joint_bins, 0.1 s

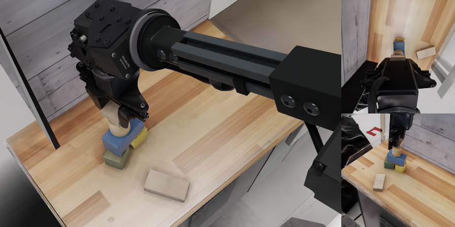R joints 9 11 18 -3 61 88, 316 47 115, 1 0 -100, -98 -20 -1, 29. Camera 94 157 568, 34 -31 -89, -67 -75 1

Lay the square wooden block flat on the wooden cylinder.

128 129 128 128 127 128 93
